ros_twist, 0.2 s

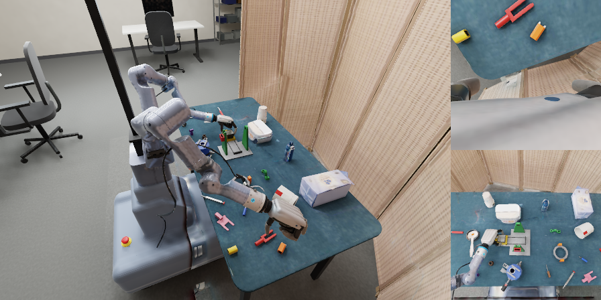R 359 -647 216, 0 0 -100, 94 -33 0, 103, tips -14 79 134, -22 169 132, -28 82 82, -48 88 81, -64 89 70. L 445 152 45, 5 -49 -87, 98 -15 14, 54, tips -16 98 117, -2 144 137, 8 89 66, 27 85 67, 45 85 61. Camera 66 -923 873, 24 73 -65, 95 -32 -1

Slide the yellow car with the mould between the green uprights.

right_twist: {linear: {x: 0.000, y: 0.000, z: 0.000}, angular: {x: 0.00, y: 0.00, z: 0.00}}
right_gripper: {position: 0.103}
right_thumb: {thumb_x: 0.000, thumb_y: 0.000, thumb_z: 0.000}
right_index: {index_x: 0.000, index_y: 0.000, index_z: 0.000}
right_middle: {middle_x: 0.000, middle_y: 0.000, middle_z: 0.000}
right_ring: {ring_x: 0.000, ring_y: 0.000, ring_z: 0.000}
right_little: {little_x: 0.000, little_y: 0.000, little_z: 0.000}
left_twist: {linear: {x: 0.000, y: 0.000, z: -0.002}, angular: {x: 0.00, y: 0.00, z: 0.00}}
left_gripper: {position: 0.046}
left_thumb: {thumb_x: -0.001, thumb_y: 0.010, thumb_z: -0.010}
left_index: {index_x: 0.000, index_y: -0.011, index_z: -0.001}
left_middle: {middle_x: 0.000, middle_y: 0.000, middle_z: 0.000}
left_ring: {ring_x: 0.000, ring_y: 0.000, ring_z: 0.000}
left_little: {little_x: 0.000, little_y: 0.000, little_z: 0.000}
